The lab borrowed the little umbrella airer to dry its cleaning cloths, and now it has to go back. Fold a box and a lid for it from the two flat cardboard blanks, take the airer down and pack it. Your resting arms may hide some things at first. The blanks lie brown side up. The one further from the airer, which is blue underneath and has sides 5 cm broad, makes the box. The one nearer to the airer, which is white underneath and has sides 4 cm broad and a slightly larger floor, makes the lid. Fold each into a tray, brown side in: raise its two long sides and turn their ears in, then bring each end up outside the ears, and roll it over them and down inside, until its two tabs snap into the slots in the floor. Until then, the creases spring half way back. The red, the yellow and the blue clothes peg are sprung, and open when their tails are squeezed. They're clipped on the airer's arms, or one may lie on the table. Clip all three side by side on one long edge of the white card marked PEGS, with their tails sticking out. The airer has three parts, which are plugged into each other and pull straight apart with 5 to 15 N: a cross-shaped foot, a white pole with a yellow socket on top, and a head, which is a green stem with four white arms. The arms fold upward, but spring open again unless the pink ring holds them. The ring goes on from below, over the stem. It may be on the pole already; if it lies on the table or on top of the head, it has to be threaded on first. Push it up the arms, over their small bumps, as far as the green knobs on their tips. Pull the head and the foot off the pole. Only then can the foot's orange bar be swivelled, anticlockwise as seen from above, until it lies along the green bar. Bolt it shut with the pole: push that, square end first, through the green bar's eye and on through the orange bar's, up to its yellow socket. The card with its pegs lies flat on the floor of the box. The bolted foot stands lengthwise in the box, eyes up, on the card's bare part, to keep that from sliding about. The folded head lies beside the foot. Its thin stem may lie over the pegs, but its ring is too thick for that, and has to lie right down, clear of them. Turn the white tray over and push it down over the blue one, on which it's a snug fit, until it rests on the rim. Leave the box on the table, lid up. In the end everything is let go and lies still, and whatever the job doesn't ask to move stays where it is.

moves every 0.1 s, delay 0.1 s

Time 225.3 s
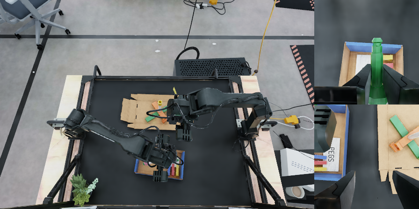C566 R520698313470595502507500600042 L515719276556583497493501400012

R494506513500502499500 L497514494500500508490
R494506513 L497514494500501509490
R496504509500502499500 L498509496500501507490
R496504509 L497510496501501507490
R494505511500502500500 L497512496501501507490
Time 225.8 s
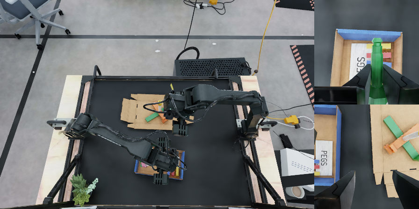C566 R518700319471596503510500600042 L513725274544590497492501400012

R494505513 L497515495500500509490
R494505513500502500500 L497515495500500509490
R496504509 L498510496500500506490
R496505509500502499500 L498510497501501506490
R495505511 L498513497501501507490
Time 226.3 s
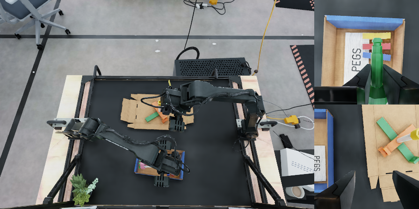C566 R515703324471596504513500599042 L512732272533595498491501400012

R494505512500502500500 L497514496500501508490
R494505512 L498515496500500507490
R495504510500502500500 L499511497500500506490
R496503508 L499512498500500504490
R497503508 L499513499
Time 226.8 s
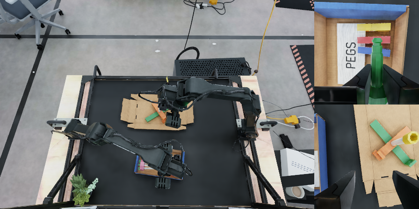C566 R513705330472596504516500599042 L511738271521598499490501400012

R496503507500501500500 L499516499
R496503507 L500516499500500501490
R496503507500501499500 L500515499
R496503508 L500515500501500502490
R496503508500501500500 L500516499
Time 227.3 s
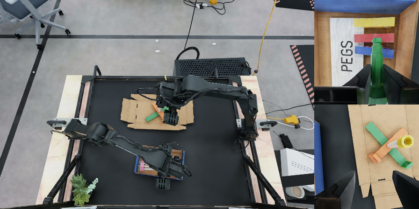C566 R511706333472596505518500598042 L510745270519598499490500400012

R497503506 L500511500
R496504508500502500500 L500508500
R495505510 L500507499
R494505513500502499500 L500507500
R494505513500502499500 L500507499
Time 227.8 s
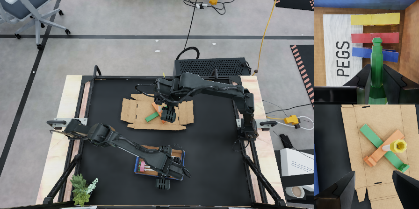C566 R509708337473596505520500598042 L510750270518598499490501400012

R496504509 L500506499
R496504509500502500500 L500503500
R494504511
R494505513500502500500
R494505513500502500500
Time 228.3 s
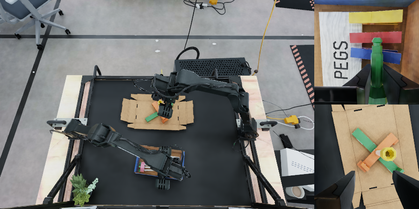C566 R506711344473596506523500597042 L510752270518598499490501400012

R496504509
R495504510500502500500 L501500500500500500515
R494504511 L500500500500500500515
R493505513500502500500 L500499500500500500513
R494506513500502499500
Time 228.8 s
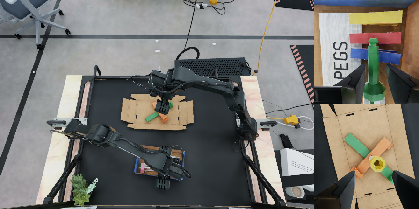C566 R504713349474596507526500596042 L510752270518598499490501400025

R495503509
R498501504 L500494500
L500487499
L500485500
L500485500499500499500
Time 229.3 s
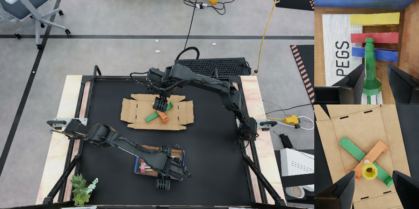C566 R502714352474596507528500596042 L510750270518598499490501400026

L500489501
L500489501
L500487501
L500484501
L500485501
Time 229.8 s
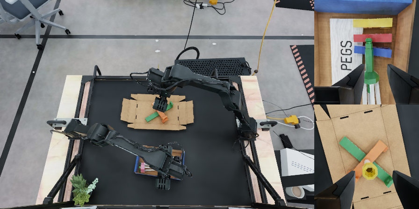C566 R502714352474596507528500596042 L510743270519598498490500400026

L500490501
L498496506500500498500
L496500511500501496500
L495502514500501495500
L496501515500501495500
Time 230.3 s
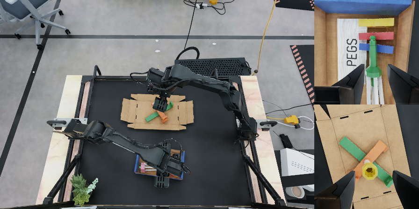C566 R502714352474596507528500596042 L509739272522598498490500400026

L495501515500501496500
L495501515500500496500
L495501514499500496500
L496501511499500497500
L496501511500501497500
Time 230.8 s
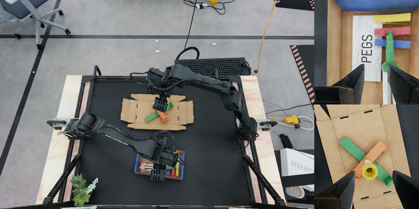C566 R502714352474596507528500596042 L507740279529596497490500400026

L495500513500501496500
L495501514500501496500
L496501515499500496500
L495500514499500496500
L495500514500501496500
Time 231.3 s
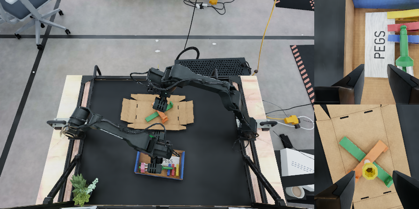C566 R502714352474596507528500596042 L505740286535593495489499401026

L495500514500501496500
L496501511
L496501511499500497500
L496501512499501496500
L495501514500501495500
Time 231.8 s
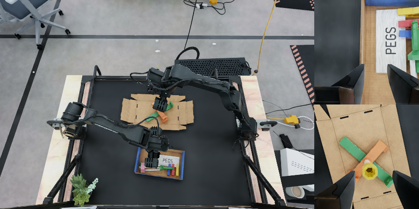C566 R502714352474596507528500596042 L502740291540591494488499401026

L495501514500501496500
L494501514499501496500
L495500514500500496500
L495501514500500496500
L496501510500501497500
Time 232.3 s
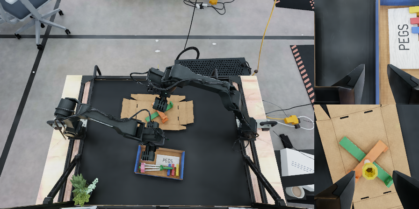C566 R502714352474596507528500596042 L500740298548588492487498401026

L497501511500501497500
L497500513499501496500
L496501514499501496500
L496501514500501496500
L495500514500500496500
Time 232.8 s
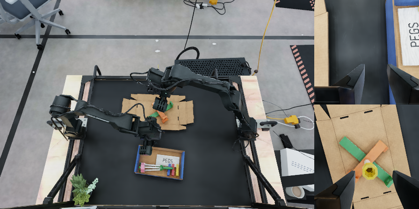C566 R502714352474596507528500596042 L499740304553584491486498401026

L495501515499500496500
L496501515499501496500
L497500511500501497500
L497501510500501497500
L497501512500501496500
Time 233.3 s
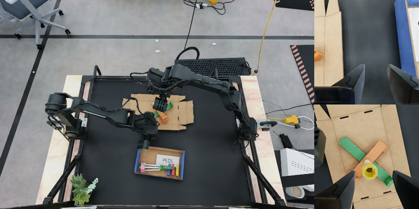C566 R502714352474596507528500596042 L497740311559580490485498401026

L497501515499500496500
L497500515500500495500
L497500515500501495500
L497501515500501496500
L497500514499501496500
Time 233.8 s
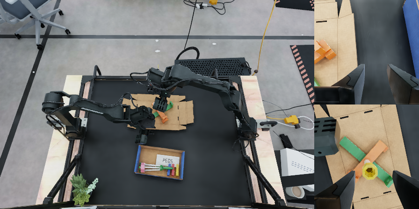C566 R502714352474596507528500596042 L495740318565575488484498401026

L498500511499500497500
L498500511500501497500
L498501513500501496500
L498501516500501495500
L498500515500500495500
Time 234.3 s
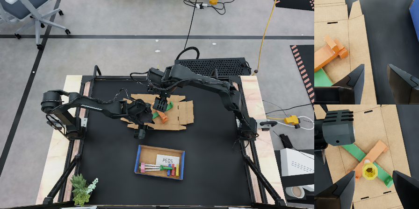C566 R502714352474596507528500596042 L494740324569571486483498401026

L498500515500500495500
L498500515499501496500
L498500515499501496500
L498501511500501497500
L498501511500500497500
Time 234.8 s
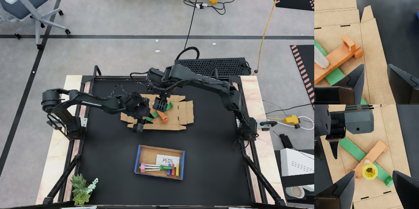C566 R502714352474596507528500596042 L494740331574565485482498402026

L498501513500501496500
L498501515500501495500
L498501515499501495500
L498501515499500496500
L499501514500501496500
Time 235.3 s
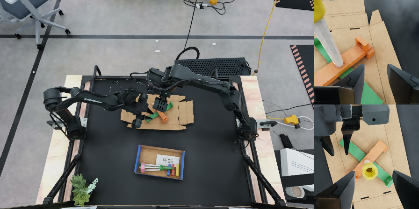C566 R502714352474596507528500596042 L493740338579558483481498402026

L499501513500501496500
L499501511500501497500
L498501510499500498500
L499500510499500497500
L499500509500500497500
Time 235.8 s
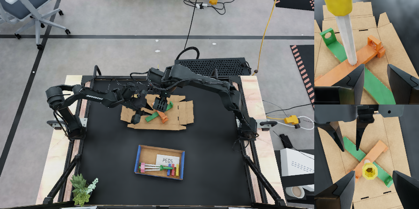C566 R502714352474596507528500596042 L492740344583554482480498402026

L499501508500501498500
L499501508500501498500
L499500508
L499501506500500498500
L500500506
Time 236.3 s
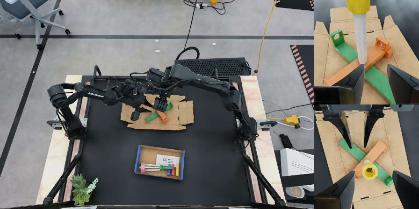C566 R502714352474596507528500596042 L492740348585550481479499402026

L499501505500500498500
L499500506
L499501505500500499500
L500500505500501499500
L500501505500501498500
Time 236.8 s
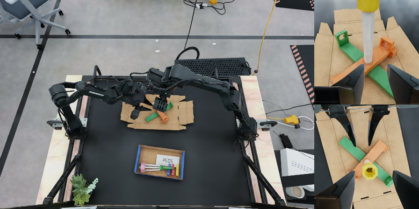C566 R502714352474596507528500596042 L492740350586547481479499402026

L500500506
L499500505
L499500505500500499500
L500501505500500498500
L500501504
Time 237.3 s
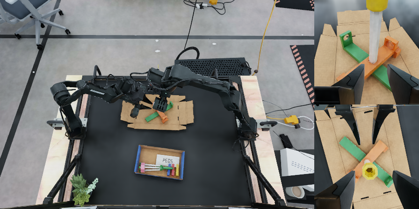C566 R502714352474596507528500596042 L492740353587546480479499402026

L500500502
hold
hold
hold
R500506499 L504504499500500500495
R500510500 L509507497500500500495
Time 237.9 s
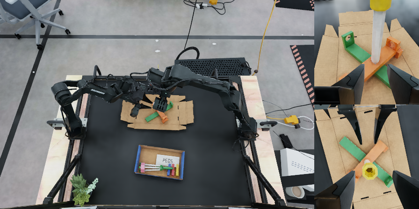C566 R502715352474596507528500596042 L492740354588544480479499402026

R500514499500501499500 L511509496
R500512499 L511509496
R501511499 L511509497
R501508500500500499500 L508506498
R500509500 L507506498
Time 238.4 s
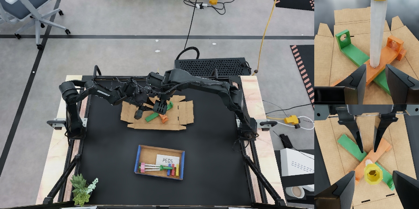C566 R503721351475597507528500596042 L497745352587544480478500402022

R499512500 L508507498
R500515499 L510508497
R500515500 L510508497
R500509500 L507505498
R500504500 L506505498
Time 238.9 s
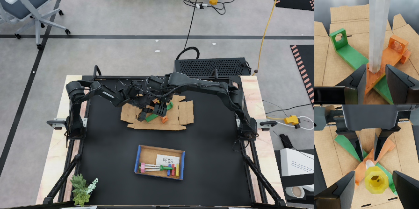C566 R503727351476597507528500596042 L501748350587544480478500402022

L507506499
R500499500500500500460 L505507500
R500499500500500500460 L502508500
R500498500500500500470 L500505500
R500500500500500500479 L500502500
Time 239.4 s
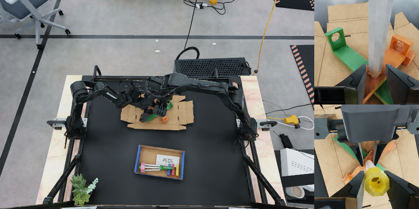C566 R503728351476597507528500596022 L503750350588544480478500402022

R500497500500500500479 L499502500
R501496500500500500478 L499502500
R500494500 L499502500
R500493500 L499503500
R500492500 L499502500
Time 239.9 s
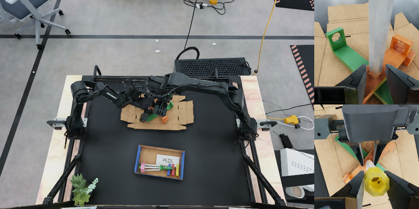C566 R503726351476597507528500596022 L504750350588543480478500402022

R500492500
R500489500
R500487500
R500487500
R503488499 L499498500
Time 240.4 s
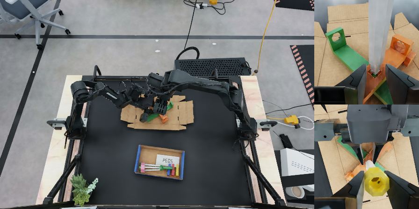C566 R503721351476597507528500596022 L503750350588543480478500402022

R506488498500500501490 L498496500
R507487498500499502490 L497495501
R507486498 L498493501
R507487498500499502490 L498492501
R507487498 L498491501
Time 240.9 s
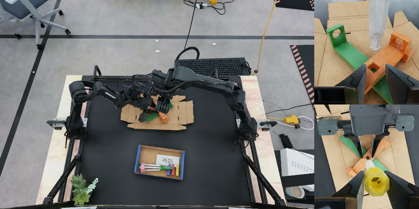C566 R505715351474596507527500596022 L502750350587545480479499402022

R507488498500500502490 L499491501
R508491498501499504490 L497488502
R510493497501498506490 L495485501500501500500
R510494496501498506490 L494483501
R511493496501498506490 L494483502501501500500
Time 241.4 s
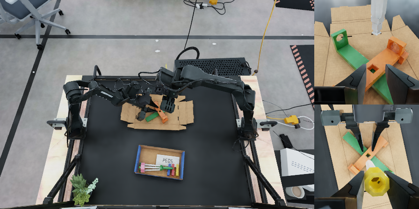C566 R509710349467594508525501597022 L499746350587546480478498402022

R511493496501498507490 L495483503502500500500
R510494497501498507490 L495484502
R510493497501498507490 L498489501502500503510
R511493497501498507490 L500494501502500506510
R512492497501497507490 L501496501502500507506
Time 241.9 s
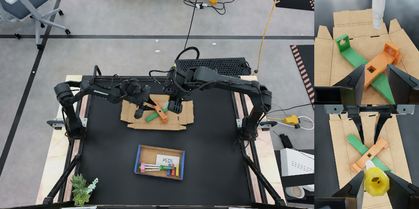C566 R515706348456589508522502598022 L497741351584550480478498402028

R512493497501497507490 L502496502502500506500
R513492496501498508490 L502496501502500506500
R509495497500499506490 L502496501502500504500
R509495498500498505490 L502496501502500504509
R510494497501498506490 L502497500502500505509
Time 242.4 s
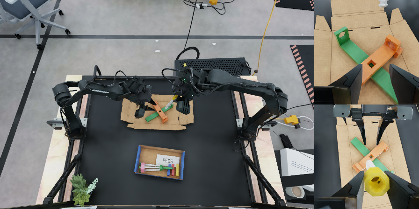C566 R520703346446584508518503598022 L497741351578560482479498402033

R512491496502498507490 L502496500503500506506
R512492496501498507490 L502496501503500506500
R512491497501497507490 L502496501502501506500
R509494498501498506490 L502496501502501504500
R510493498501498505490 L502497501502500504509
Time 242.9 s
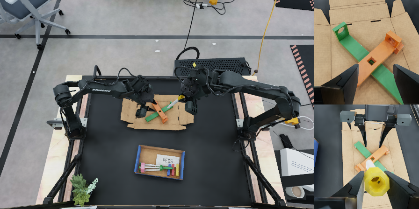C566 R525699345436577507514503599022 L497741351570569483478498402040

R511493497501498505490 L502497501502500505509
R512491497501498506490 L502496500502500505506
R512491497501498506490 L502497500502500505500
R512491497500498506490 L502497501502500505500
R512491498501498507490 L502497501502500505500
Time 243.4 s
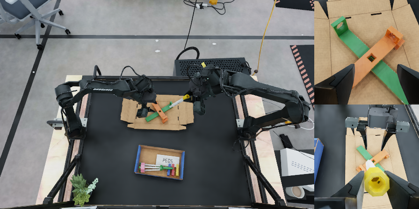C566 R531695343429570506511503599022 L497741351562577485478498402049

R509494498501499505490 L502497500501500504500
R509494498501499504490 L502497500502500504509
R510493497500498505490 L502497501502500504509
R512491497501498506490 L502496502502500505506
R512492497501498506490 L502496501502500505500
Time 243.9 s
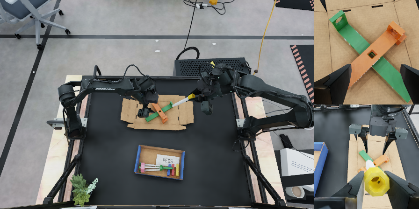C566 R536692342422562505508503600022 L497742351554583487479499402057

R511491498501498506490 L502497501502500505500
R510492498501498505490 L502498501502500504500
R509493497501498505490 L502497501501500503500
R508495497500499504490 L502497501501500503509
R508495498500499504490 L502497500501500503509
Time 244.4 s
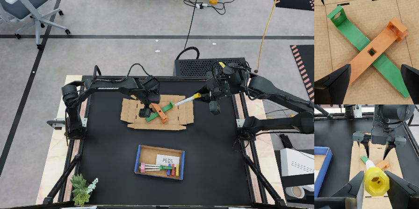C566 R541688341416555503505502600022 L497742351547588488479498402060

R507495499500499503490 L502497500502500503506
R506495499501498503490 L502497500502501502500
R506495498501499503490 L502496501501500502500
R505496498500499503490 L502496501
R505496499 L502496501501500501500
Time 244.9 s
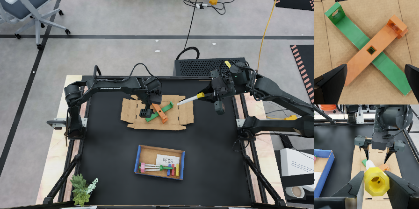C566 R544685340413550502503501600022 L497742351541591490478499402067

R504497499500499502490 L502497500501500501500
R504496499 L502496500501500501500
R504498499501499502490 L502497501501500501500
R504496499 L502497501
R504497499500499502490 L502497501501500501500
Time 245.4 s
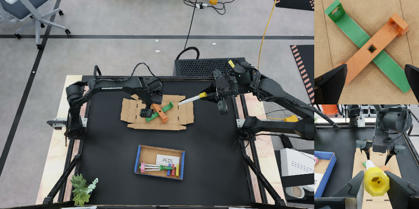C566 R546684340412547501502501600022 L496742351538592491478499402067

R504496499500500503490 L502496500
R505497499 L502497500501500502500
R505497499500499502490
R504497499 L501500500501500502500
R501498499 L500501500502500510509
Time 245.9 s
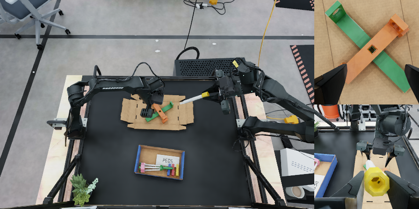C566 R548682340410543501501501600022 L497741351536593492478500402067

L501500501504500517509
L500500500503500513506
L499501499501500505500
hold
hold
